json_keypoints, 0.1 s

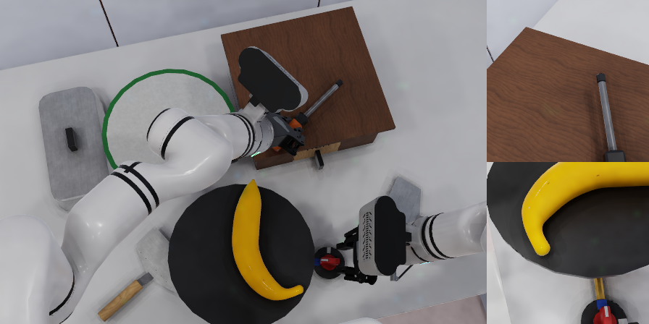R 233 -170 72, 14 42 -90, 95 -31 0, 32. L 441 -139 141, 27 -51 -82, -88 -48 0, 18. Camera 109 27 1024, 32 -8 -94, -25 -97 0
{"right": {"points": [215.8, -220.2, 179.5, 208.3, -161.6, 71.9, 257.4, -177.7, 72.1]}, "left": {"points": [408.1, -78.1, 238.6, 424.5, -148.1, 140.6, 457.6, -130.0, 140.5]}}

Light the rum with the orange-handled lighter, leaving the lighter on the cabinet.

{"right": {"points": [215.6, -220.3, 179.5, 207.9, -161.6, 71.8, 257.4, -177.9, 72.1]}, "left": {"points": [408.5, -77.8, 238.3, 419.4, -151.7, 140.9, 464.2, -126.8, 140.6]}}
